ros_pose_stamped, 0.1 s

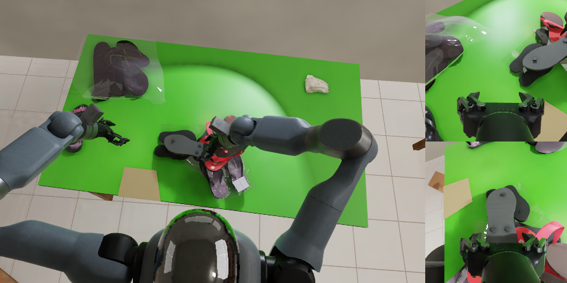R 427 44 98, 1 51 -86, 94 -30 -17, 93. L 459 361 157, 32 -28 -91, -67 -74 0, 91. Camera 45 -17 1257, 34 1 -94, 7 -100 1
right_pose: {position: {x: 0.4269, y: 0.0439, z: 0.0980}, orientation: {x: -0.792, y: -0.550, z: -0.155, w: 0.215}}
right_gripper: {position: 0.0931}
left_pose: {position: {x: 0.4589, y: 0.3611, z: 0.1570}, orientation: {x: 0.911, y: -0.349, z: 0.204, w: 0.077}}
left_gripper: {position: 0.0910}

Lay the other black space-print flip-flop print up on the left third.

right_pose: {position: {x: 0.4286, y: 0.0483, z: 0.0928}, orientation: {x: -0.792, y: -0.549, z: -0.157, w: 0.214}}
right_gripper: {position: 0.0935}
left_pose: {position: {x: 0.4590, y: 0.3611, z: 0.1571}, orientation: {x: 0.911, y: -0.349, z: 0.204, w: 0.077}}
left_gripper: {position: 0.0914}
